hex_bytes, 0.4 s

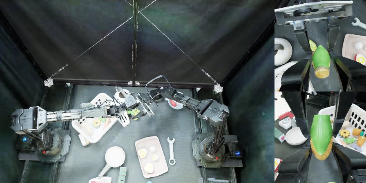R -2 1066 382, -79 31 -52, -54 4 84, 32. L -8 1028 380, 57 78 27, 47 -4 -88, 32. Camera 1249, 3 90 44, 100 -3 0

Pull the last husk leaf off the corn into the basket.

7F88097FE800800800DA88CB8037598018037FFC67
